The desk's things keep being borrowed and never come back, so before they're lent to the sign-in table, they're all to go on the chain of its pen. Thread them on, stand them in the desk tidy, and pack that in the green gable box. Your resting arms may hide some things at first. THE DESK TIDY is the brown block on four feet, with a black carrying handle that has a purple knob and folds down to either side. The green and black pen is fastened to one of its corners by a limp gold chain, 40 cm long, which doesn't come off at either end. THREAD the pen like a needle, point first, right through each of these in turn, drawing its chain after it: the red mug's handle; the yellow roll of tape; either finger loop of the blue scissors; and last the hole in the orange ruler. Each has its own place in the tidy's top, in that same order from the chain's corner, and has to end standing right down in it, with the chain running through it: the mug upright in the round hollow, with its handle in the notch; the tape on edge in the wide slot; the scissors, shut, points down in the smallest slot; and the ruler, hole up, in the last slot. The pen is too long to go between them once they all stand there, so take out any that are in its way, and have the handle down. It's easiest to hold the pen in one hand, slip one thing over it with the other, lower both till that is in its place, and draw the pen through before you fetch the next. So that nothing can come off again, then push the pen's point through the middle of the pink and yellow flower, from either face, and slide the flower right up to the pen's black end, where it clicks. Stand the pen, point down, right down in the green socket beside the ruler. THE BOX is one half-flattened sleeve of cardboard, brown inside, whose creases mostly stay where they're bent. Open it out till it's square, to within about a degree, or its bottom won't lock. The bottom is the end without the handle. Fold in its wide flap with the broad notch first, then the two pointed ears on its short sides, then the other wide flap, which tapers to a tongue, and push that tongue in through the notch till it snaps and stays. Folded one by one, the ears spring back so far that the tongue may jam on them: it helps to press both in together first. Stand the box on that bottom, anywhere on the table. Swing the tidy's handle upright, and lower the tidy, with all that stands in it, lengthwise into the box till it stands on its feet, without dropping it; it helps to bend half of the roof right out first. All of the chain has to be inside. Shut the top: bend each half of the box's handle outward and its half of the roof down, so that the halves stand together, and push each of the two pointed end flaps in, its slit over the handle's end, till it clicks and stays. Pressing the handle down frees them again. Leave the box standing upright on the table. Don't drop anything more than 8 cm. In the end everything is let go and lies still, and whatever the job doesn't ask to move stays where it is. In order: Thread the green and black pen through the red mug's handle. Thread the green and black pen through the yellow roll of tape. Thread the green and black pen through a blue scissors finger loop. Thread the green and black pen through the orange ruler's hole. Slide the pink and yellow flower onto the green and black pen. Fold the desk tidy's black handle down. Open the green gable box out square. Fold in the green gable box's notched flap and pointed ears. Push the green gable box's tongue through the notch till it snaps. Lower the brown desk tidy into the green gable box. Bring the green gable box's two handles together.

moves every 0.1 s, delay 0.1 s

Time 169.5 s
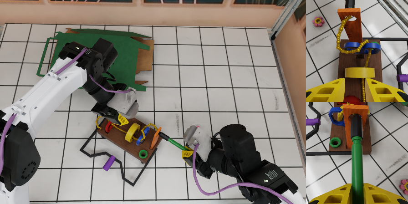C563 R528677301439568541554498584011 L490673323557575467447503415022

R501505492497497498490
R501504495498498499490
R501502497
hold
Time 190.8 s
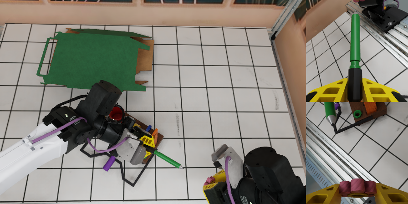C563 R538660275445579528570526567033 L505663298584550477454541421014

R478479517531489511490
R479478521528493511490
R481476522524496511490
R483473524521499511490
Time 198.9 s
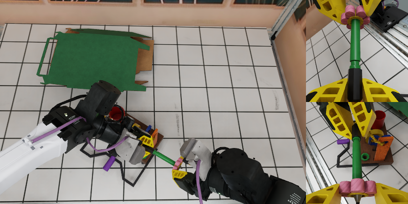C563 R519658287432561541556507583033 L505663298583550477454540421014

hold
hold
hold
R496501503506499495490
R490502507512498491490
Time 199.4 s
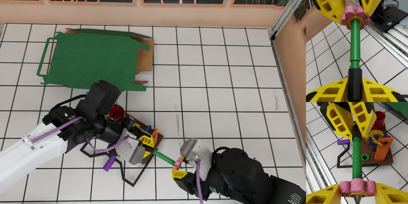C563 R519658287432561541556506583033 L505663298584549476454541421014

R485503510514497490490
R484504514515498491490 L499501503
R483504516506500498490 L499500504
R479502516498500504490 L501498502
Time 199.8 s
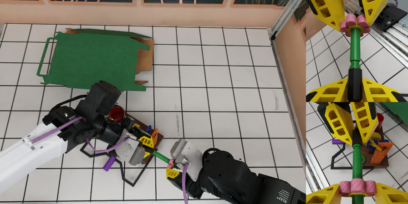C563 R516659288436563545555496584033 L505663298583550476453540421014

R479500514495500507490 L503497499
R477499512493499509490 L506495497501502497490
R476497511494500511490 L508492494501503495490
R475495511493500512490 L510489492501504494490
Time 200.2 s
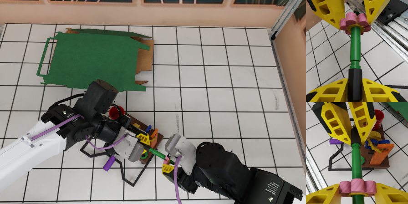C563 R514661291438566543555498583033 L502666301581555480455537419014

R476494509495500512490 L511487491501505493490
R475493509497500511490 L512486489501506492490
R474492510499500511490 L514484488501507491490
R475491510500499511490 L515483488501507490490
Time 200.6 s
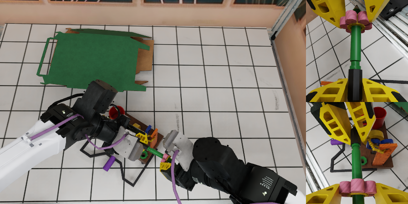C563 R513662292438567540556503583033 L501668302580558482456536418014

R474491511500499511490 L515482487501508489490
R472490512501499511490 L517480486501508488490
R472489511501499511490 L517480485500509488490
R474489510501499511490 L518479484500509487490
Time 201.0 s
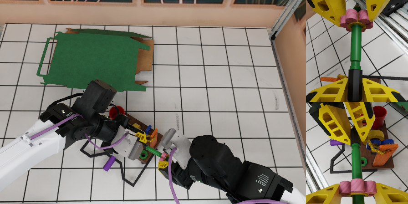C563 R512663293438568540557504582033 L500668303579559484456536417014

R475488510502499511490 L519478483500510487490
R476488509502499511490 L519477482500510487490
R476488509502499512490 L520477482500510486490
R476487509502499512490 L520477482500510486490
R476487509502499512490 L520477482500510486490
R476488509502499511490 L520477482500510486490
R476487509502499512490 L520477482500510486490
R476487509502499512490 L520477482500510486490
R476487509502499512490 L520477482500510486490
R476487509502499511490 L520477482500510486490
R476487509502499511490 L520477482500510486490
R476487509503499512490 L520477482500510486490
R500500500500500500490 L520477482500510486490
L520476482500510486490
L520476482500510486490
